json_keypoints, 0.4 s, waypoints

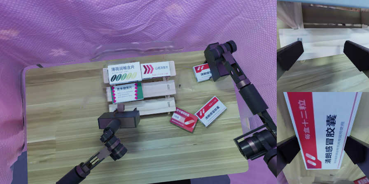R 622 -341 20, -1 -1 -100, -99 -15 1, 72. L 457 75 67, 38 -22 -90, -7 -97 21, 80. Camera 323 35 1099, 21 -2 -98, -10 -99 0
{"right": {"points": [623.2, -340.0, 139.9, 667.3, -334.1, 19.3, 576.6, -348.4, 20.4]}, "left": {"points": [411.7, 102.3, 174.8, 453.3, 26.6, 77.6, 460.6, 124.1, 56.4]}}

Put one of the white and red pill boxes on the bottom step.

{"right": {"points": [523.0, -299.6, 245.9, 574.0, -294.0, 128.6, 485.5, -304.0, 123.6]}, "left": {"points": [410.5, 103.7, 171.0, 451.6, 28.2, 73.5, 458.7, 125.7, 52.3]}}
